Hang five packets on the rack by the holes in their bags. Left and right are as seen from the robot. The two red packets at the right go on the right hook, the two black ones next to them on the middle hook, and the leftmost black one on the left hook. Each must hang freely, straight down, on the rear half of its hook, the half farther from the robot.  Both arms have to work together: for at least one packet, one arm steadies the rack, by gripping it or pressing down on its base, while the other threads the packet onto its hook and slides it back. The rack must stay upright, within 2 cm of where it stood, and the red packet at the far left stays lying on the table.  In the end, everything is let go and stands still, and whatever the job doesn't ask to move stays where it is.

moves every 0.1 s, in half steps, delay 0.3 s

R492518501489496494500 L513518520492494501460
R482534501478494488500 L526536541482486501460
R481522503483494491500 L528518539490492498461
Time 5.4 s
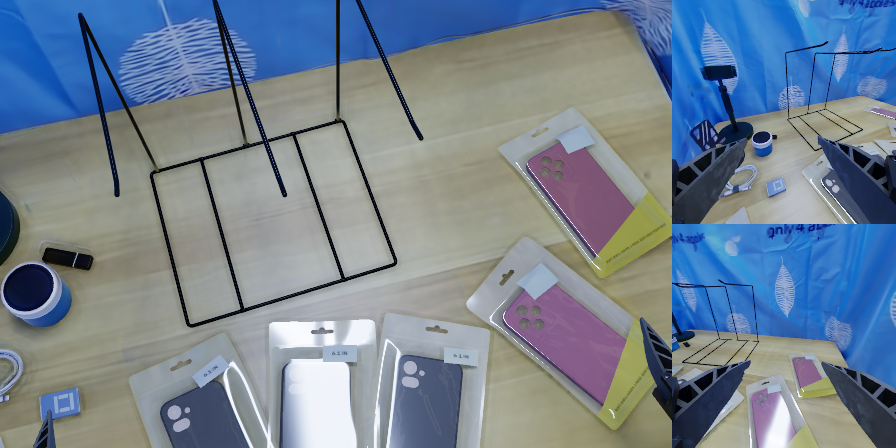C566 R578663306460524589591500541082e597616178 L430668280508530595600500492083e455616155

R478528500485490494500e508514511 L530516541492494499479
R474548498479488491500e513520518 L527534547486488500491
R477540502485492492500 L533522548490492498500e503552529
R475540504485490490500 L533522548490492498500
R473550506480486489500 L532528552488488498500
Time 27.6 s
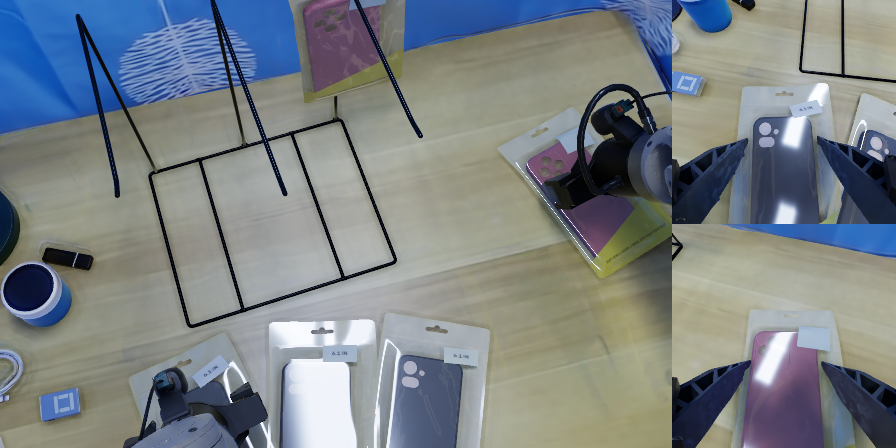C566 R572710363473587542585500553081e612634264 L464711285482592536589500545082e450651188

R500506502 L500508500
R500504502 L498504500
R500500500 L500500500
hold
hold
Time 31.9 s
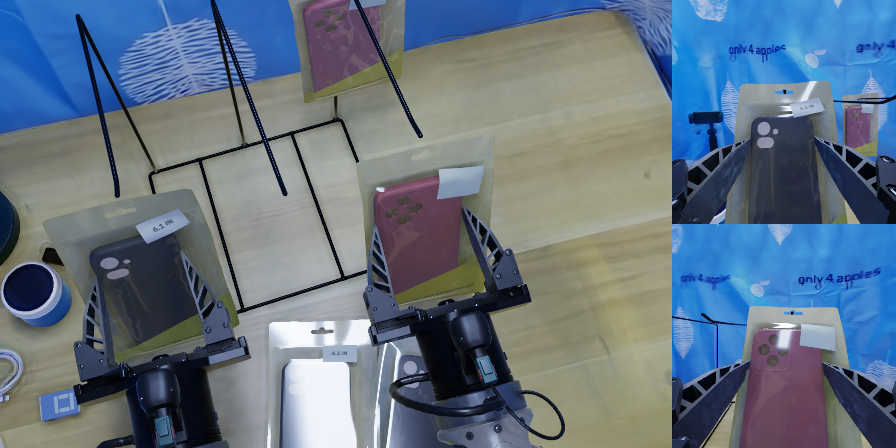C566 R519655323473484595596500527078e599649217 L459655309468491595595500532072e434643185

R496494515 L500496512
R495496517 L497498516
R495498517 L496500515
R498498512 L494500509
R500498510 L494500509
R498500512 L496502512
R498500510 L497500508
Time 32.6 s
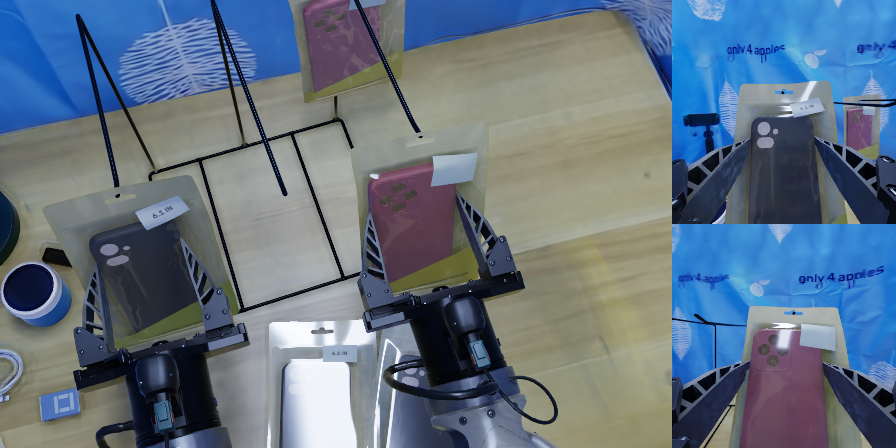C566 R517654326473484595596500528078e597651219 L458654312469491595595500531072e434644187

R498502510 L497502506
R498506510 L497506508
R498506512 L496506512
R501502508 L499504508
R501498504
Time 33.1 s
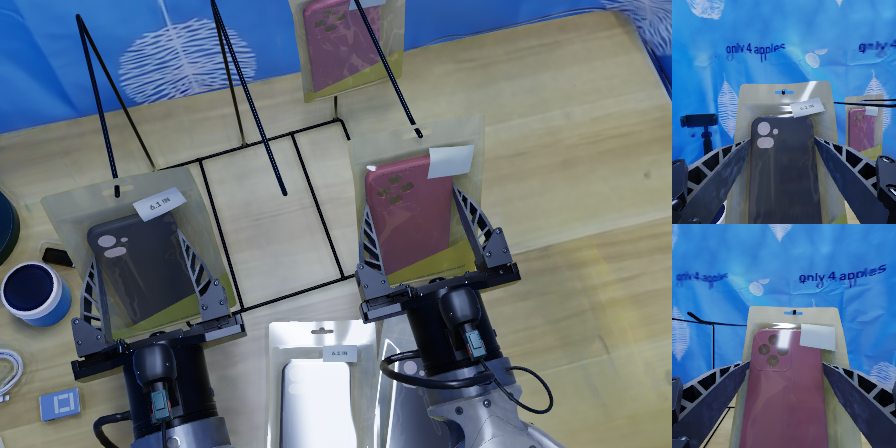C566 R517655328473484595596500527078e596652220 L458654314469491595595500531072e434645188

hold
hold
R497504516504498501490 L497504506
R493510529506498501490 L494506513502498500490
R488508549512498504490 L487506532508498501490
R483502558517498507490 L484504550514500504490
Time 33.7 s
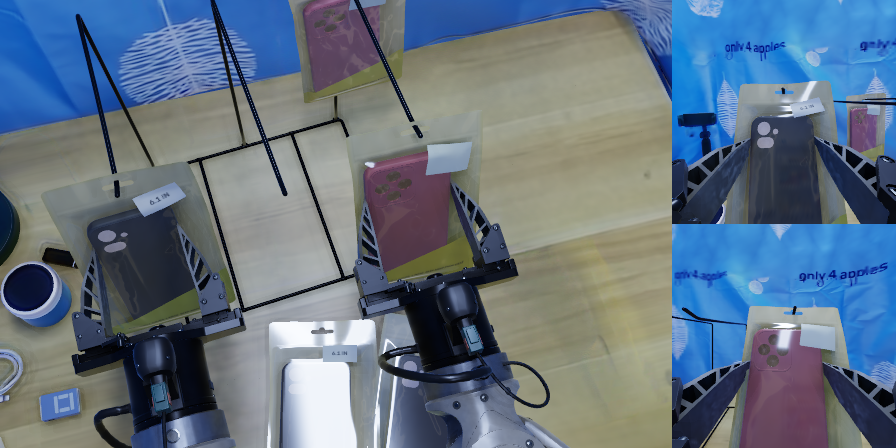C566 R516655329473483595596500528078e595653222 L457655316469491595595500531072e435646190

R479500568521498505490 L478502559519498507490
R476500571523496506490 L476502563521498507490
R487500546514498504490 L485502540511500506490
R485500544512498504490 L485500540511500506490
R479500557519494507490 L481502554519500507490e524524550
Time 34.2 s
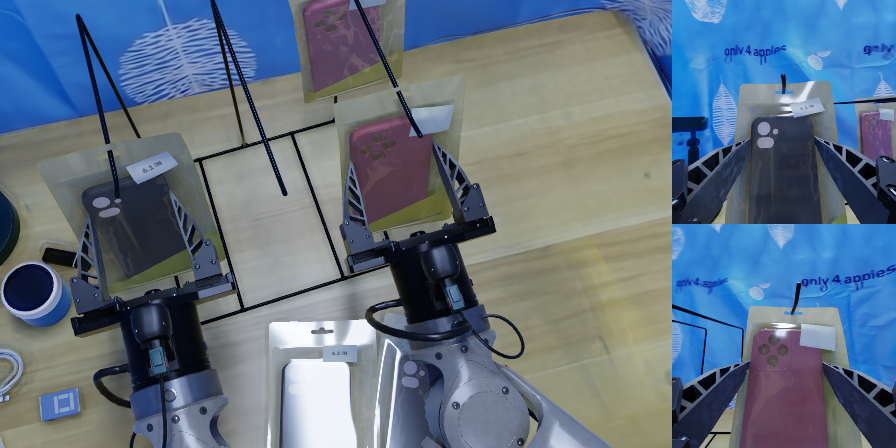C566 R513657342471469591595500531078e587657232 L454656326468479593595499532072e437651198

R485500544514498504490 L486502538512498504490e523518536
R483500546510498502490e455504539 L484502540510496504490
R479500553514496504490 L482500550514500504490
R489498545510500504490 L486502538510500504490
R488498539504498501490 L487500532
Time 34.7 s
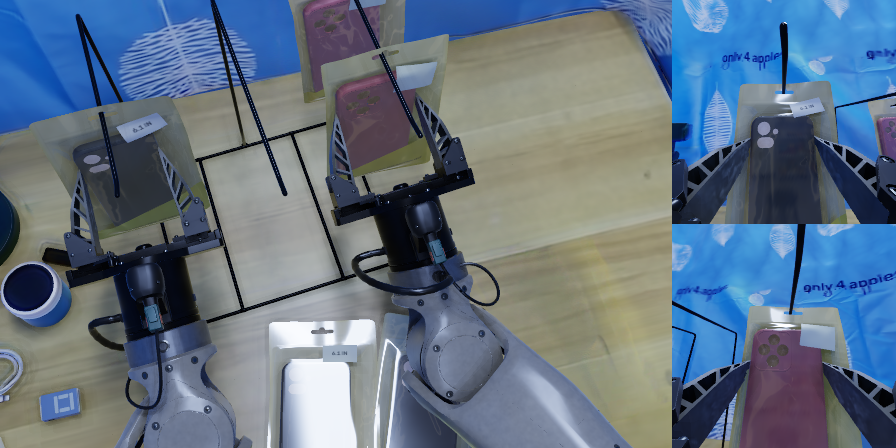C566 R509657354470457585594500534078e578659245 L450657337469467589595500532072e441655209

R486498538 L488502535
R486498536500498500490 L489498533
R487498528 L490500527
R493498517 L494498515
R494498513 L494498511
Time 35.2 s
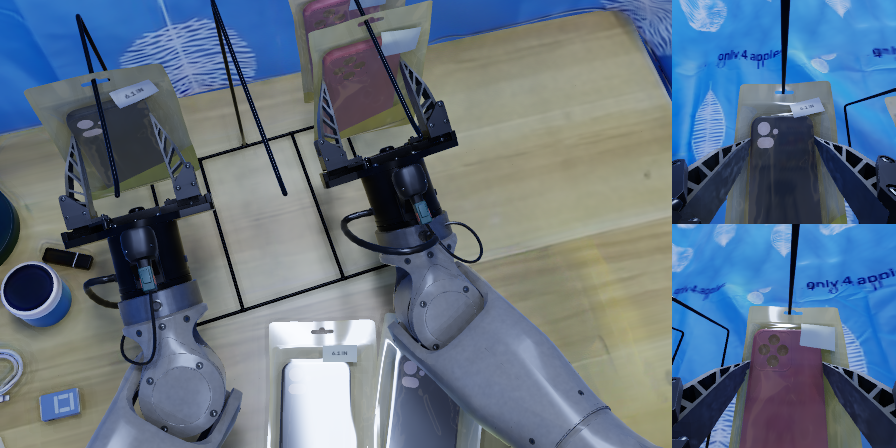C566 R505658364469452582593500536078e570658255 L447657346470462588595500532072e443657218

R492500513500498500490 L494500513
R492500513 L494500513
R494498511 L496500512
R494498511 L496500512
R494498511 L494500511
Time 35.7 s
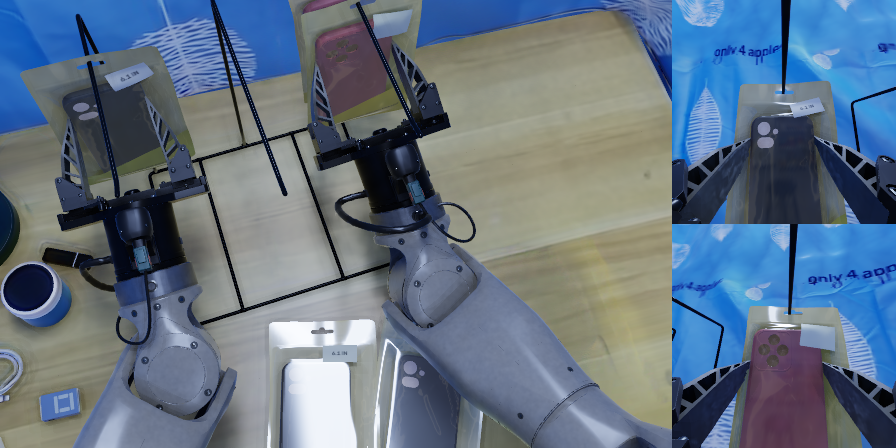C566 R504658369468452581593500537078e567657259 L445657351470462588595500532072e443657222

R494500511502498500490 L494500509
R495500507 L497500506e510504504
R497500504e490502496 Le510504502
Re493504493
hold
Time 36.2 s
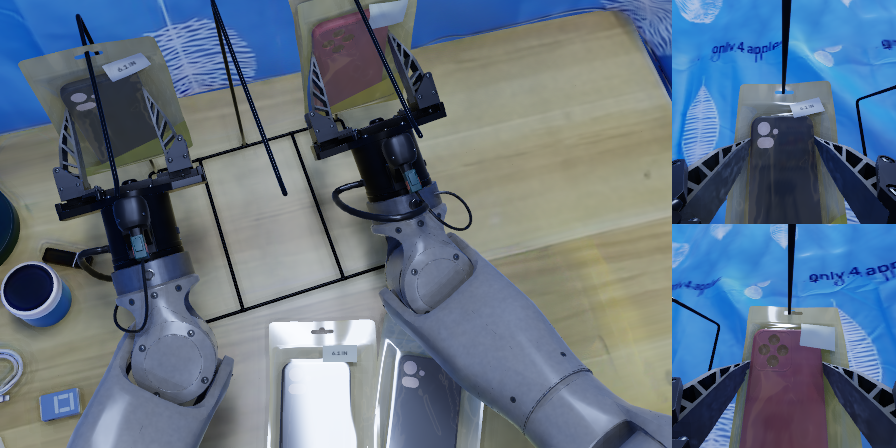C566 R503657372467451581593500537078e565656262 L444657353470462587595500532072e443657224

hold
hold
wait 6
R498500500500500500514 L500500500500500500514
R498500500500500500505 L500500500500500500511
L500500500500500500509
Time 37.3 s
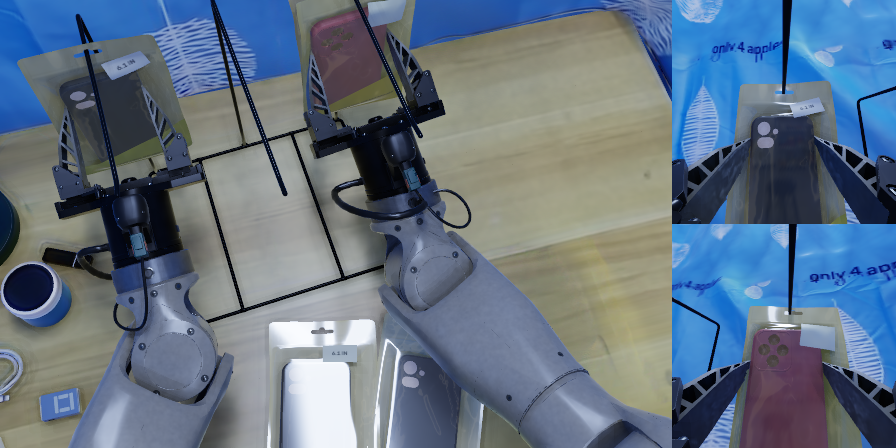C566 R503657372467451581593500538078e564656262 L444657353470462587595500532072e444657224

hold
hold
hold
hold
R513500482498492500500 L508500473498498500500
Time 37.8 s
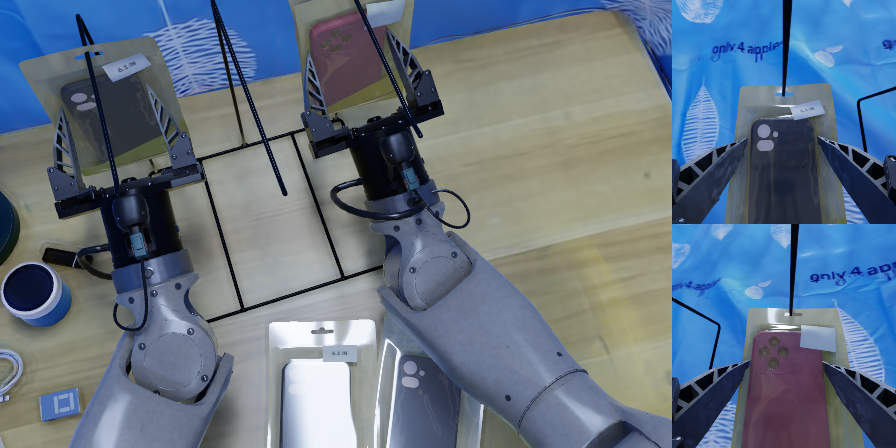C566 R502657372467451581593500538081e565656261 L444657353470462587595500532082e444657223

R524498461496486499500 L519500446494494499500
R541504462489478492500 L519502432481492493500
R543510470482472487500 L513500431472492487500
R548508477480476483500 L502494434472496485500
R544512479477480480500e592478470 L496494439470498487500
R541514482475484480500e583472473 L489494440468500487500e487476427
R543512485473488479500 L489494440470500487500e489472431
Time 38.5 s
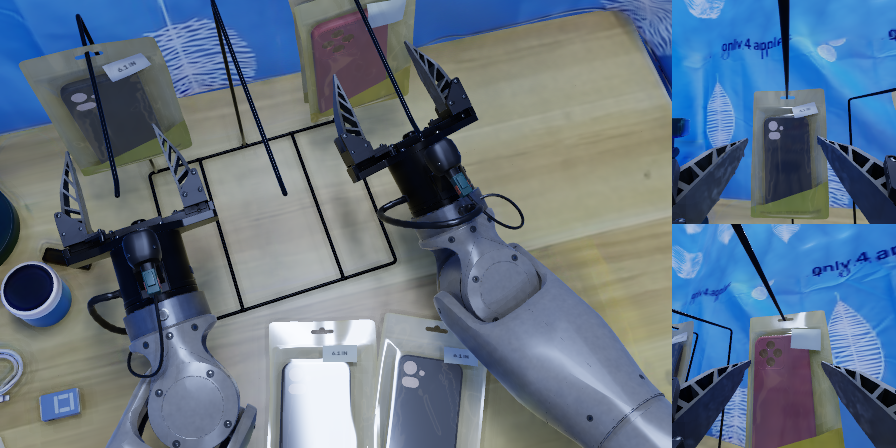C566 R509658366452462579585501553081e582656255 L447658340463478590592500538082e444656209

R537512484474488476500 L484498437470502487500
R535512483475490476500 L484498437470506487500
R531514483475492476500 L484498437473510490500
R527514482474492474500 L484502437477512492500
R527514484474494474500 L483506441482512497500
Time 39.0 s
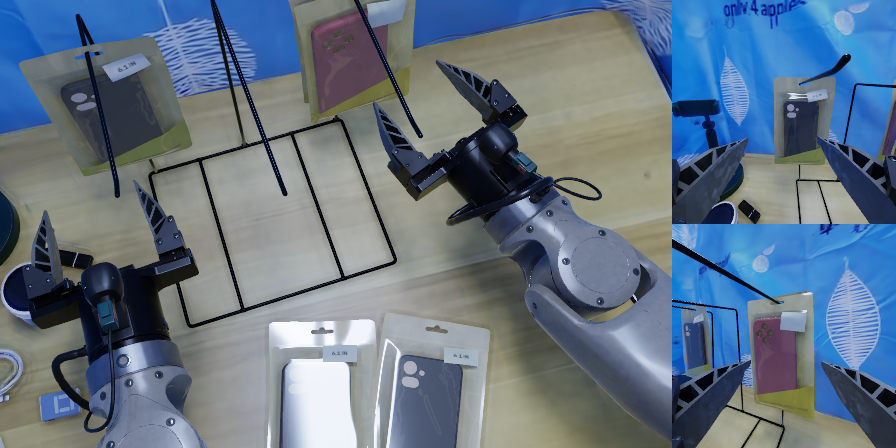C566 R518662362437493578578501563081e602648251 L444659325462511592593500538082e439649192

R527512484476496474500 L485508443484512497500e473432443
R521514481475496476500 L486512447488512498500e478430446
R519514481475498476500e519478505 L488512449492512499500
R517514482476500474500e511486508 L489516452494514501500
R511514480474500476500 L491514454496514501500
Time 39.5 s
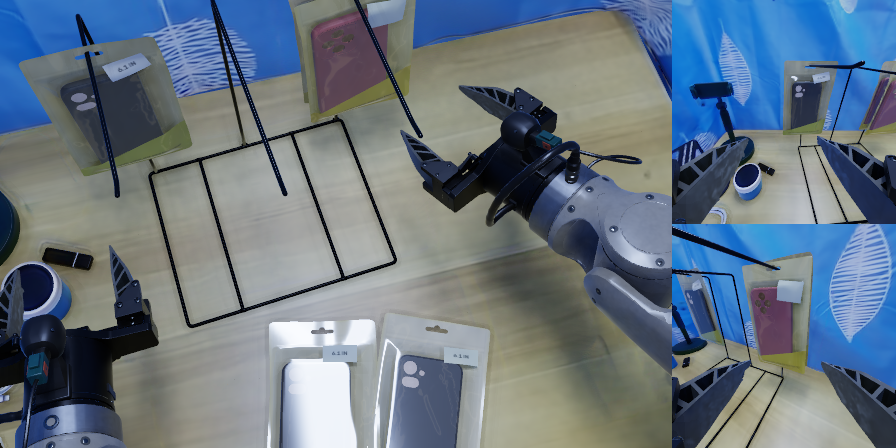C566 R525668357436527572575501567081e614638251 L440660310473529592596499528082e431633177

R508514477475502476500 L492516458496514501500
R507512479475502476500 L494516461498514502500
R500516472473502478500 L494518465500512502500
R495516471475504480500 L493518467502512500500e516470476
R485520465475506480500 L495516471504512501500e522480477
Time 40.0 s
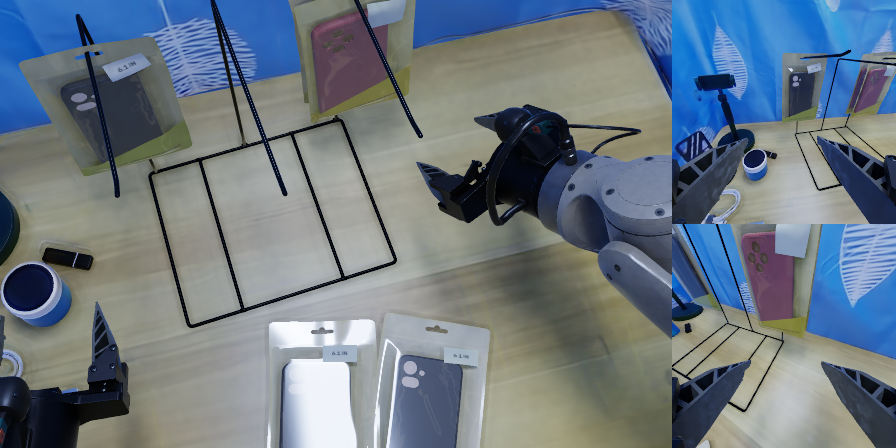C566 R529675351447559561576500565081e615635254 L438663299485531594599499516082e427616167

R484522463475508480500e484492548 L490516472504508503500
R474520457474508484500e501460569 L496512477504508501500
R490524460475510476500 L499512482504508501500
R482524459477512478500 L498512486504508501500e524506488
R467528450476512484500e457508544 L500510488504508501500e529512486
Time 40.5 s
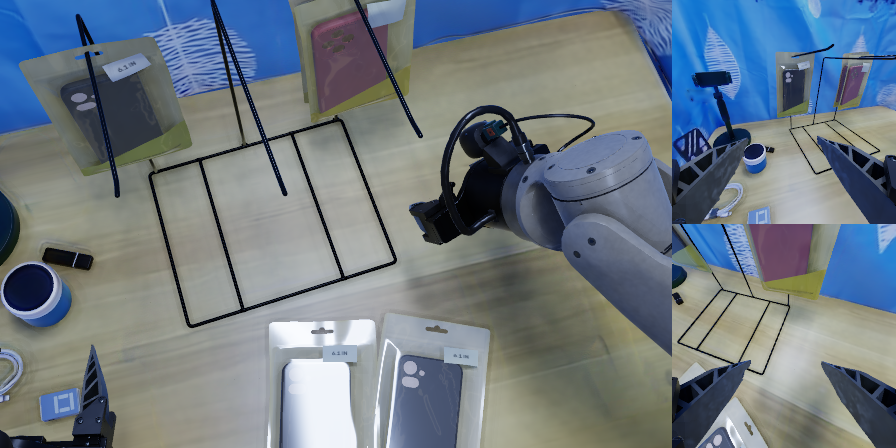C566 R528682341465582544580502560081e610638261 L438666292496527596600500504082e430609162

R473516467485506492500 L493502495
R472514469489508492500 L498500498504502501500
R468524456485516492500 L502500498
R462526449483512493500e470494538 L500504498502502498500e521514493
R461524451487512494500e472488538 Le526518492
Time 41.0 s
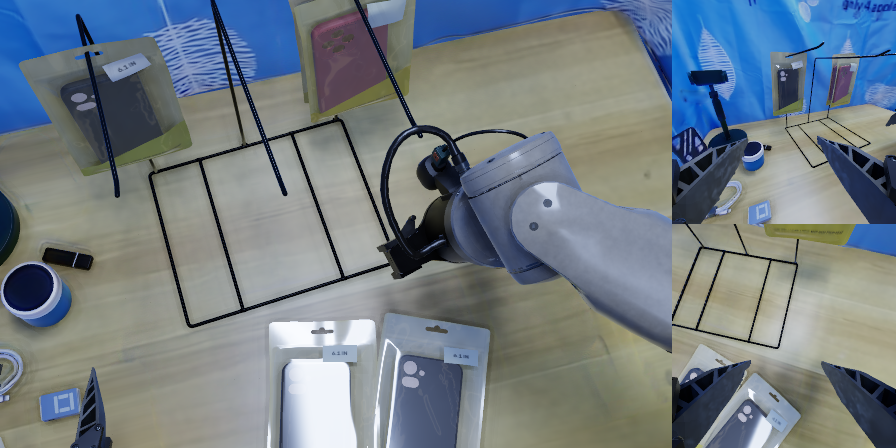C566 R524689330483594529586500550081e604636273 L438668289502524597600500498082e434609160

R466520458491516493500 L496498501
R456524446488516496500 L498498502
R466518460492510499500e474498520
R464520458494510499500e476492523 Le519512495
R466518460496516497500 Le525516494
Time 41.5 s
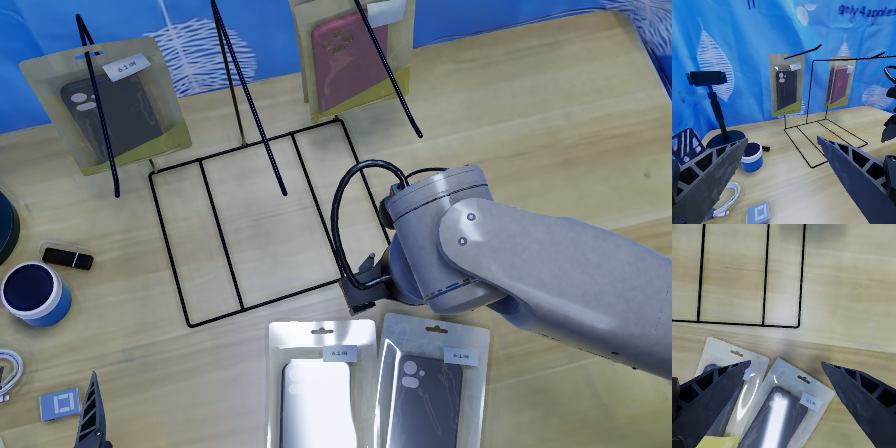C566 R516696318493598519593500536081e595637279 L438668288503522597600500497082e437611159

R456522446494516499500 L498498502
R466518458494510499500e474490524
R469514465498510498500e472490524
R468512471504516499500
R464514462502512500500 Le525514494
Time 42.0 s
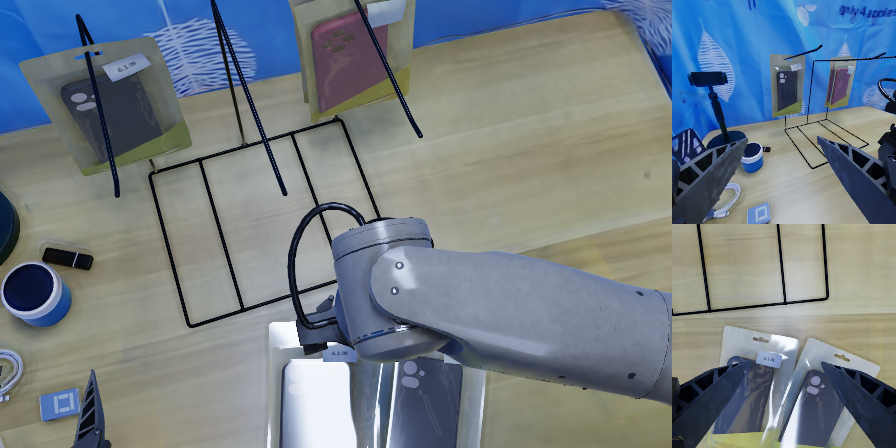C566 R507701306496599514597501523081e587639282 L438668288503522597600500497082e440612158

R471512465500510500500e473496514 Le527516494
R478510474500508500500e477490517 L496498501
R486504488
R490504488502506500500
R490504488502508500500e485484520
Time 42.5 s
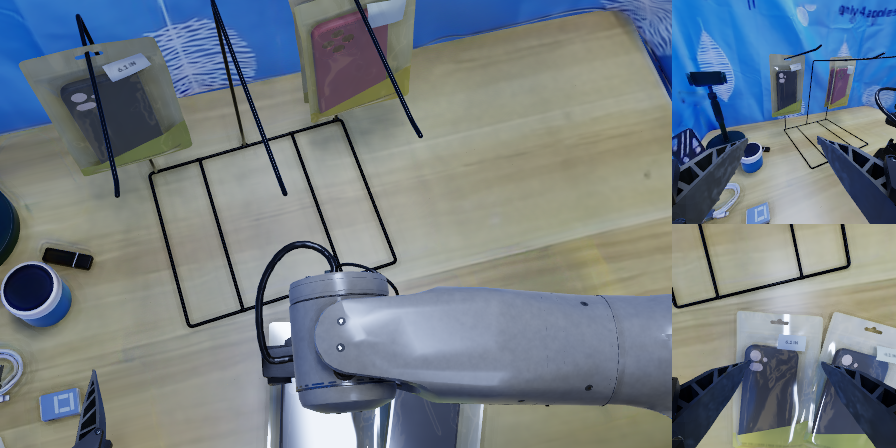C566 R500705298498599515599500510081e580638286 L438668288503522597600500497082e442614158

R490506484500506500500e484476526 Le523512496
R492500497504504499500 Le525514496
R493502495502504500500
R491504491502504500500e485480518
R494506489502506500500e482474525
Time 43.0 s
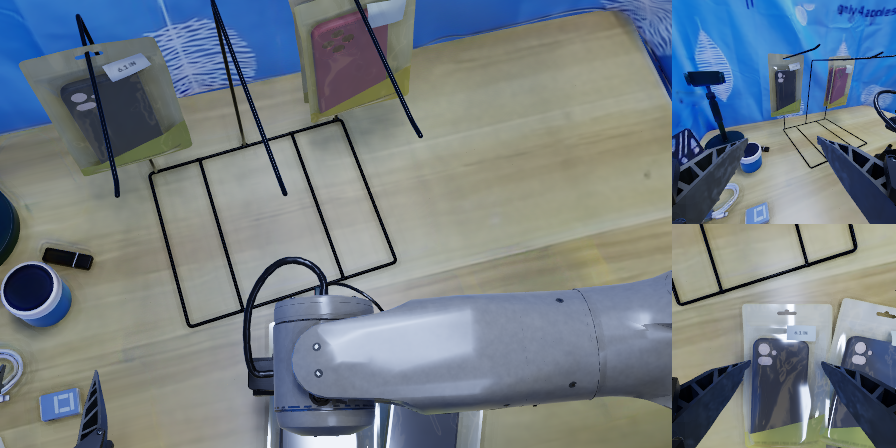C566 R497706295499599516600500504081e576635289 L438668288503522597600500497082e444615157

R494500499
Le516508499
Re495492507 Le516508499
Re495492507
hold
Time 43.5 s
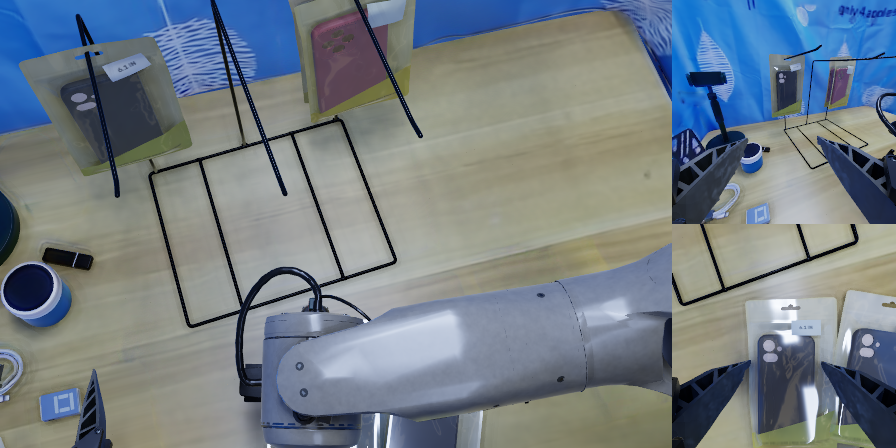C566 R496706294499598518600501500081e573632292 L438668288503522597600500497082e446616157

hold
hold
R500506498
R500510498
R500512498e489480517
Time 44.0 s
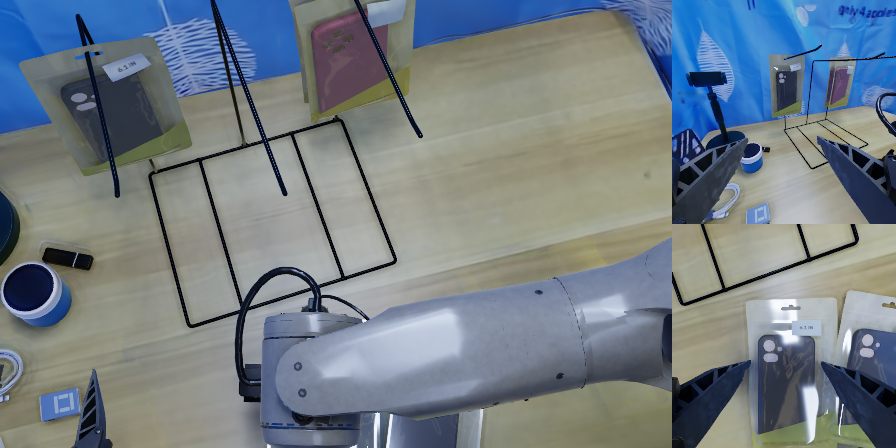C566 R496706294499598518600501501081e573631293 L438668288503522597600500497082e447616157

R500510498e486472522
R501504508
R501508504
R500512500
R500510498e485478516
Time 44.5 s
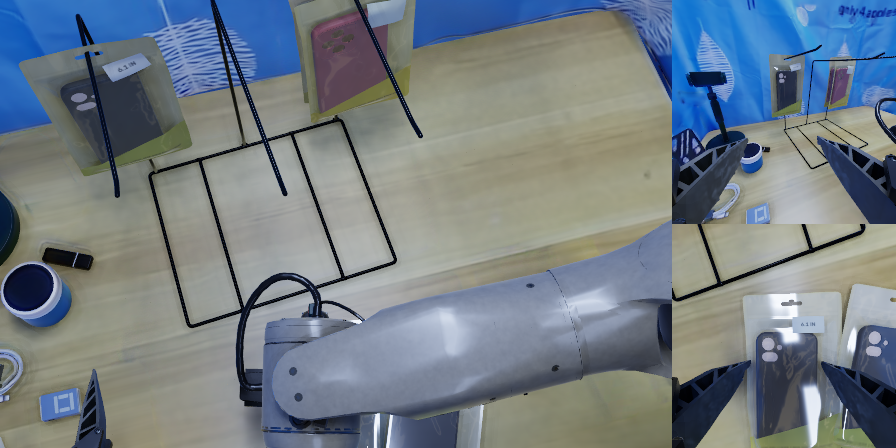C566 R495709293499598517600501500081e572628295 L438668288503522597600500497082e447617157

R500510498e483472518
R501506508
R501506504
R502508500
R500508500e488484510
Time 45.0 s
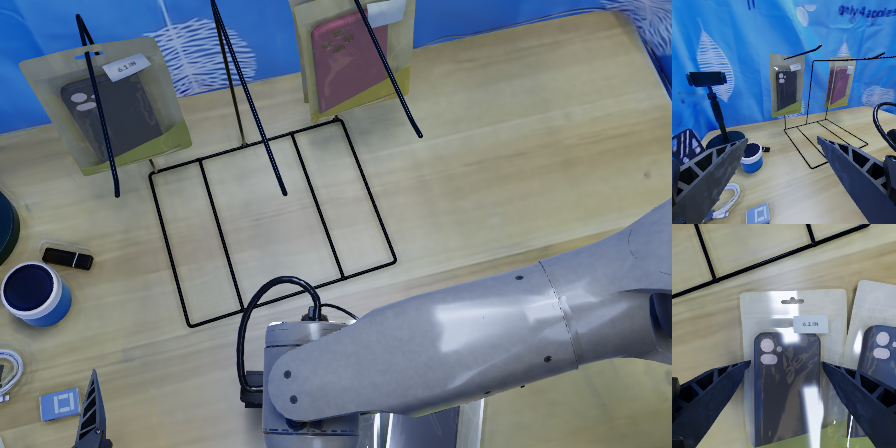C566 R495711293499598517600501501081e570625298 L438668288503522597600500497082e447617157

R500506498e488484510
hold
hold
hold
hold
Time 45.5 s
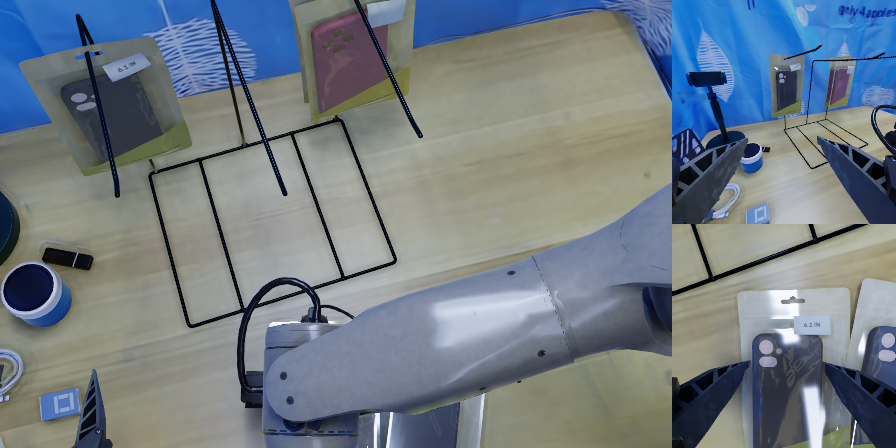C566 R495712293499598517600501501081e568623299 L438668288503522597600500497082e447617157

hold
R502500500500500498460
R502500500500500498460
R500500498500498500460
R500500498500500500460
R500500500500500500460
R502478502502496500490
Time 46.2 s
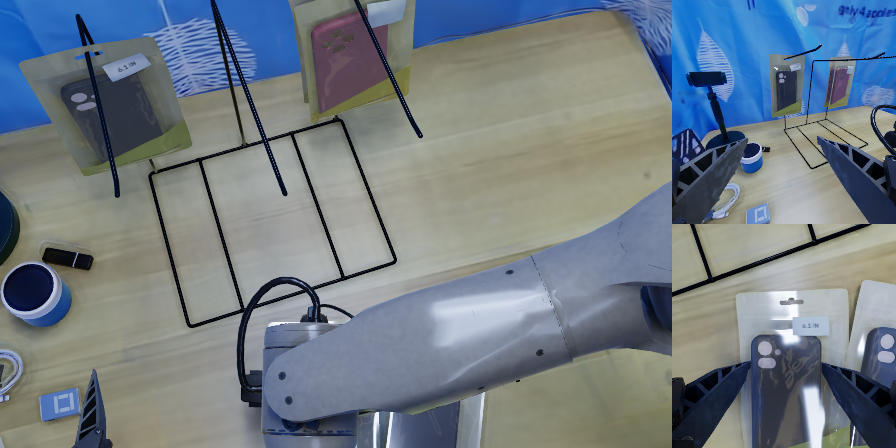C566 R495712294500598518600500501075e568623299 L438668288503522597600500497082e447617157

R505456505504494499490
R516442525514486500490
R528440541524478504490
R537444544528478504490e537430522
R538446542530480505490e534428518
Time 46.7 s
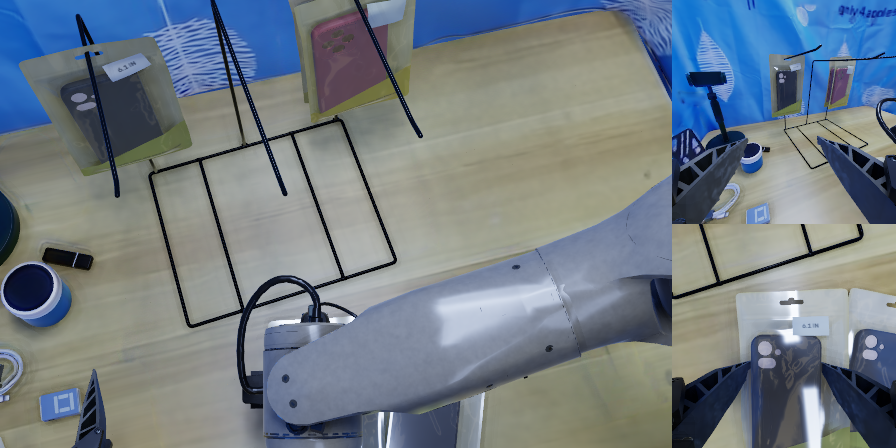C566 R496707294499598521600500505075e569619300 L438668288503522597600500497082e447617157

R532446544532480505490
R531450535530480505490
R526452528529482507490
R520454526529482509490
R517458521527482510490
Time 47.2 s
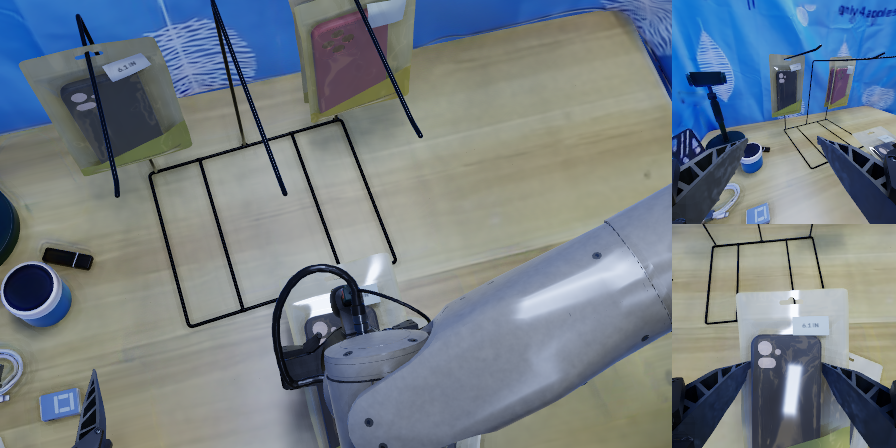C566 R504693304489589544597500525075e578606304 L438668288503522597600500497082e447617157

R513458518527484510490
R510460514529486511490e510468500
R504462511528486513490e506474501
R499462506528484513490
R497462504528484515490
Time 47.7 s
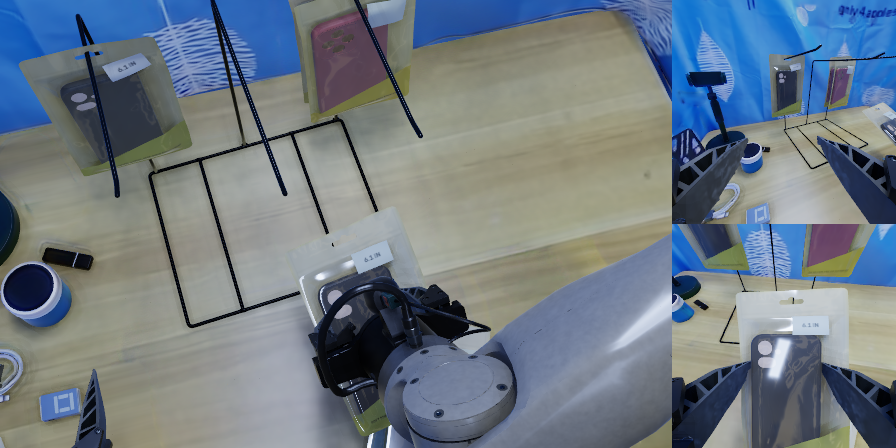C566 R507682310472572563592500540075e585598303 L438668288503522597600500497082e447617157

R494466501526486514490
R490468500526488514490
R483466495526488516490e520534489
R479470493525488518490e531546483
R481470495523490518490
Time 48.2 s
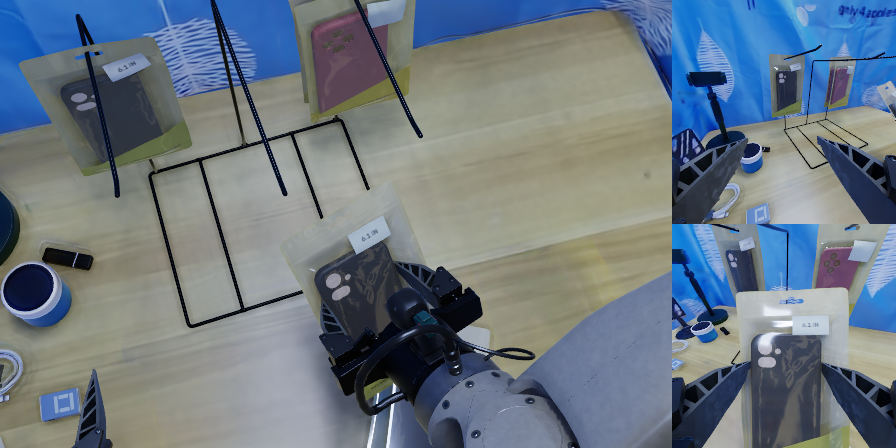C566 R505671312454548574585500553075e586595303 L438668288503522597600500497082e447617157

R474468496523490518490
R467466501520492517490e523546481
R465466505516494513490e528548476
R489482508507502507490
R499496504
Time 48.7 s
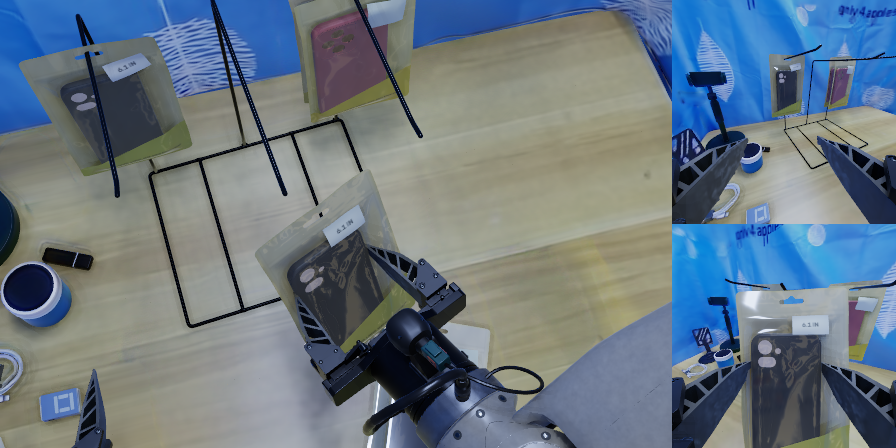C566 R498660311438520576578500563075e589603301 L438668288503522597600500497082e447617157

hold
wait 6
R491500505
R484502512
R485500508e514522486
R491498509e526524480
